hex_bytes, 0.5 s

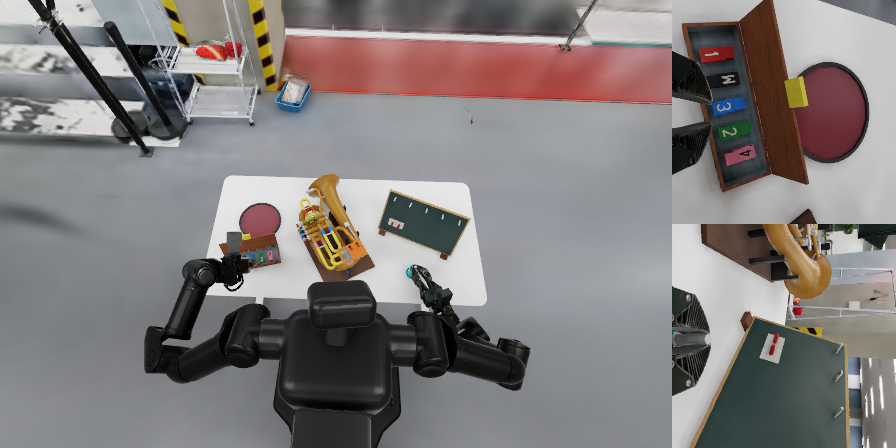R 317 1349 510, -37 17 91, 93 -1 38, 10. L -359 1299 527, 0 86 50, 100 0 0, 19. Camera 1415, -1 88 47, 100 1 0

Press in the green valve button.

808804804800800800B688A08CE6E77F0801813CA7
